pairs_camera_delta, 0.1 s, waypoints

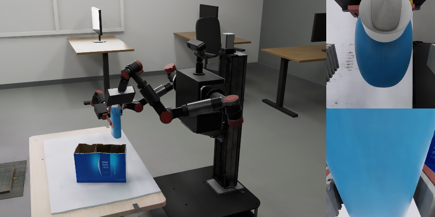R -266 74 1952, 42 57 -70, -90 16 -41, 41. L -248 -2 1884, -26 55 80, 90 -15 40, 70. Base. Camera 939, 0 -94 -34

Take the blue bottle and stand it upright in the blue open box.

R: position x=+0 y=+0 z=+1 rotation rx=+0.0 ry=+0.1 rz=+0.1 grip=-41 | L: position x=-8 y=+14 z=+31 rotation rx=+0.1 ry=+1.7 rz=+0.3 | base forward=+0 left=+0 turn_left=-0.1
